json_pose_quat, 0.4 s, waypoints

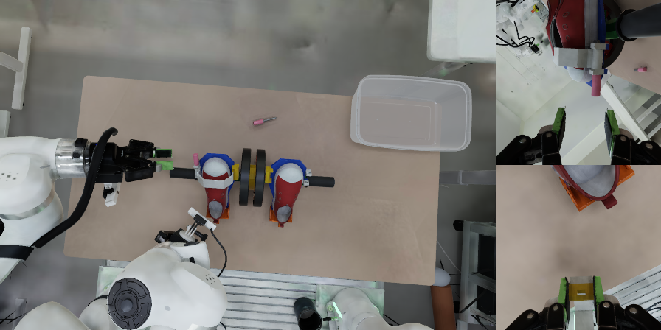R 257 163 117, 0 0 -100, -49 -87 0, 27. L 477 210 206, 11 -93 -34, 61 33 -72, 42. Camera 448 11 819, 5 0 -100, 8 -100 0
{"right": {"position": [0.257, 0.163, 0.117], "rotation": [0.001, 0.968, -0.251, -0.002], "gripper": 0.027}, "left": {"position": [0.477, 0.210, 0.206], "rotation": [0.227, 0.237, 0.785, -0.526], "gripper": 0.042}}

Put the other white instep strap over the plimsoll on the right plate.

{"right": {"position": [0.272, 0.156, 0.141], "rotation": [-0.074, 0.977, -0.199, 0.025], "gripper": 0.000}, "left": {"position": [0.477, 0.211, 0.206], "rotation": [0.358, 0.438, 0.692, -0.448]}}
